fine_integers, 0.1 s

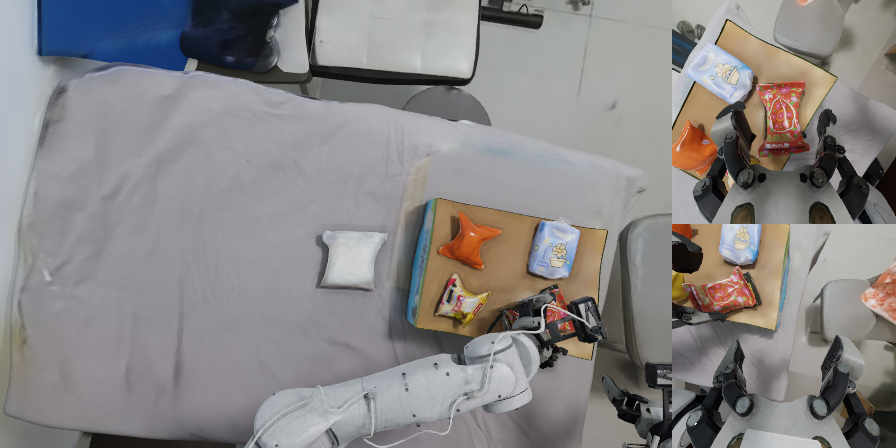R 397 -406 248, 56 10 -82, 17 -98 -1, 109. L 459 -263 196, 32 -55 -77, -86 -51 1, 90. Camera 509 142 1334, 4 0 -100, 19 -98 0
39723,-40558,24799,-29313,-2532,-9229,10856,45870,-26331,19577,23234,-13196,8317,8951

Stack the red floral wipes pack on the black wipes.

39728,-40582,24798,-29300,-2511,-9250,10912,46016,-26473,22391,23165,-13242,8461,9000
